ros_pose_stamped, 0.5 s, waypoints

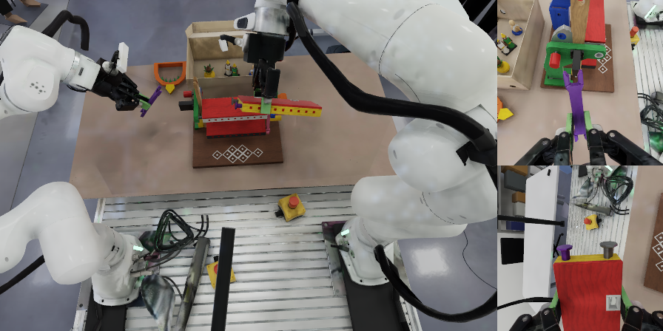R 250 -76 336, -65 17 -74, 76 17 -63, 73. L 382 261 219, 4 -61 -79, -99 -15 7, 15. Camera -193 -21 939, 43 -2 -90, -7 -100 -1
right_pose: {position: {x: 0.2503, y: -0.0757, z: 0.3363}, orientation: {x: -0.623, y: -0.693, z: 0.169, w: 0.320}}
right_gripper: {position: 0.0733}
left_pose: {position: {x: 0.3817, y: 0.2611, z: 0.2187}, orientation: {x: 0.726, y: -0.606, z: 0.224, w: 0.236}}
left_gripper: {position: 0.0152}

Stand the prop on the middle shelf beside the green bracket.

right_pose: {position: {x: 0.2873, y: -0.0397, z: 0.3354}, orientation: {x: -0.653, y: -0.676, z: 0.214, w: 0.267}}
right_gripper: {position: 0.0327}
left_pose: {position: {x: 0.3488, y: 0.2134, z: 0.2656}, orientation: {x: 0.654, y: -0.588, z: 0.332, w: 0.340}}
left_gripper: {position: 0.0000}
